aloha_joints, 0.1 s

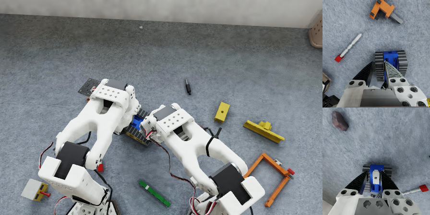R joints -37 -2 29 49 118, 167 12 39, 18 13 -97, -86 50 -10, 14. L joints 12 6 18 68 -10, 189 65 40, -4 1 -100, 88 -46 -4, 15. Camera -2 0 553, 41 -1 -91, 3 -100 3
[0.208, 0.106, 0.319, 1.193, -0.183, 0.13, -0.640, -0.027, 0.503, 0.860, 2.056, 0.12]

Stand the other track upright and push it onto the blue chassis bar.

[0.216, 0.155, 0.253, 1.213, -0.173, 0.00, -0.637, -0.022, 0.504, 0.852, 2.054, 0.00]
